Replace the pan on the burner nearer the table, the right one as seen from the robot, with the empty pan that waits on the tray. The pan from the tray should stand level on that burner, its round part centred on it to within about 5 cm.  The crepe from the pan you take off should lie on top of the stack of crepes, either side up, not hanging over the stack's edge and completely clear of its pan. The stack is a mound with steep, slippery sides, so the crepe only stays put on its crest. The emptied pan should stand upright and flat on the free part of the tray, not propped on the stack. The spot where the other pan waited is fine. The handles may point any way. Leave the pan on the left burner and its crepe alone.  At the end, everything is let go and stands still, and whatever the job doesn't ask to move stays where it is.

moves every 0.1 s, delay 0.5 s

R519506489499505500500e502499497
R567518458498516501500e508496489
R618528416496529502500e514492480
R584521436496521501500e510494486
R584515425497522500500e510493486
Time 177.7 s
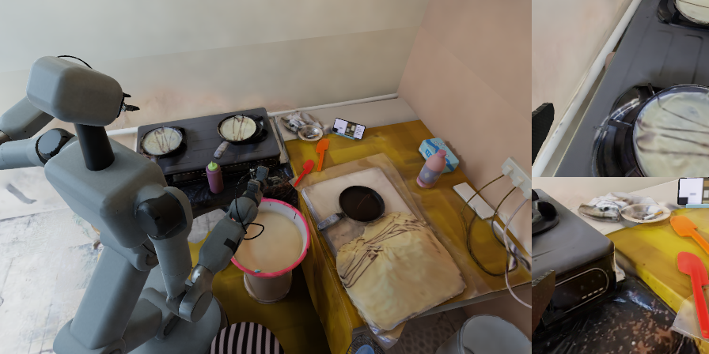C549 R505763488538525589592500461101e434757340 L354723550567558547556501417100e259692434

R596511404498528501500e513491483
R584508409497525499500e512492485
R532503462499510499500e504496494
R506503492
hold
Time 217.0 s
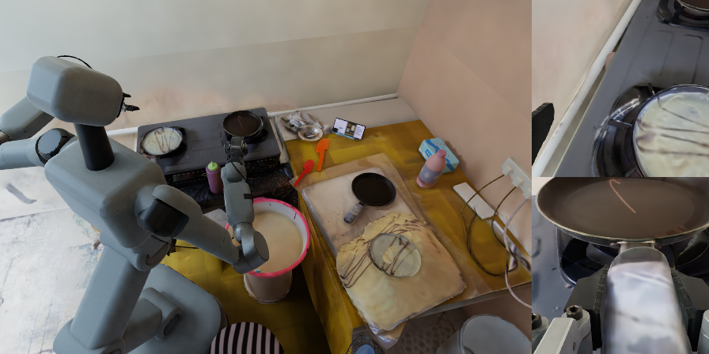C549 R467767534504533594600498497037e482746372 L354723550567558547556501417100e259692434

R498506498
R498506498
R498504499
R499491497499500500507
R499477495500500500507
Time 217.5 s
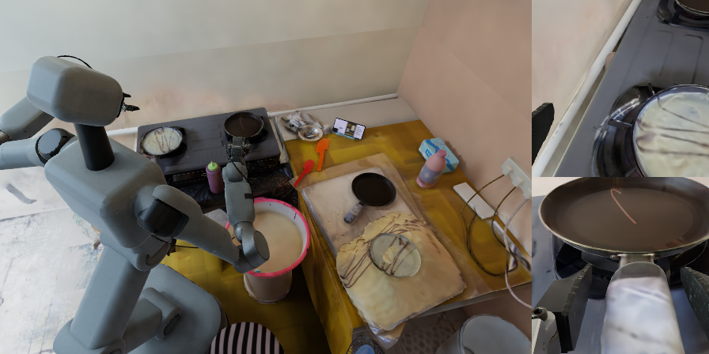C549 R468767535504532595600498497060e482746373 L354723550567558547556501417100e259692434

R500459485501500500521
R500454475501500500517
R498454467502499500529
R496460462501499500521e519482470
R498476476501500499514e515486482
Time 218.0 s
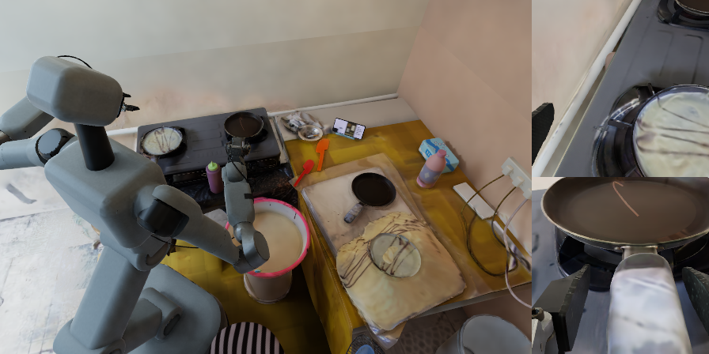C549 R467767533503534594600499497064e483745371 L354723550567558547556501417100e259692434

R496490493
R497500499
hold
hold
hold
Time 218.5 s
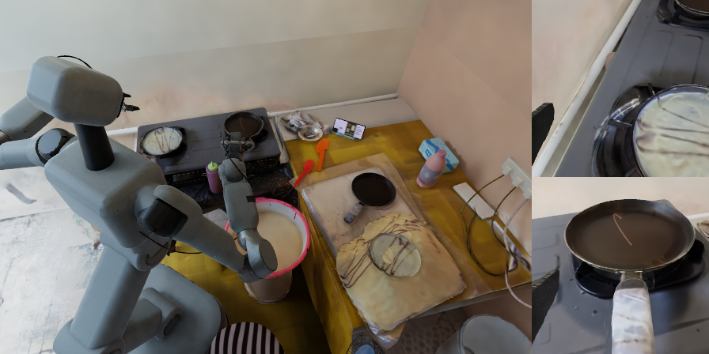C549 R467747520504534594600499497099e489740362 L354723550567558547556501417100e259692434

hold
hold
hold
hold
hold
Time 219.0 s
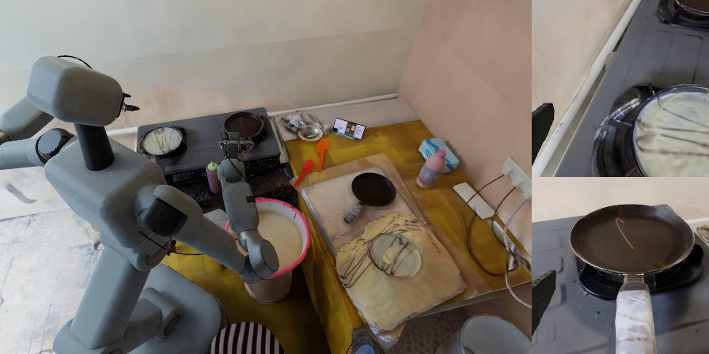C549 R466746519503533594600498497100e490739360 L354723550567558547556501417100e259692434

hold
hold
hold
hold
hold
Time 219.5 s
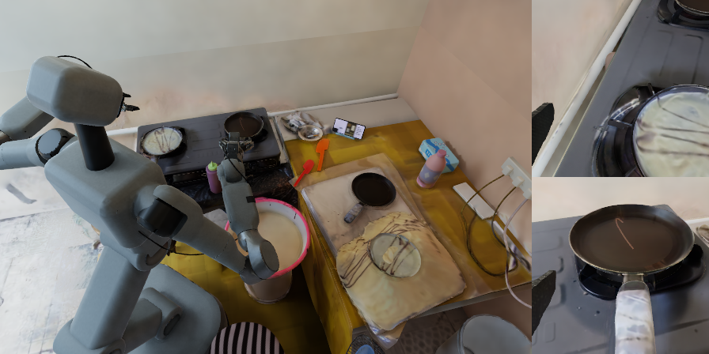C549 R467746519503533594600498497100e490739360 L354723550567558547556501417100e259692434

done
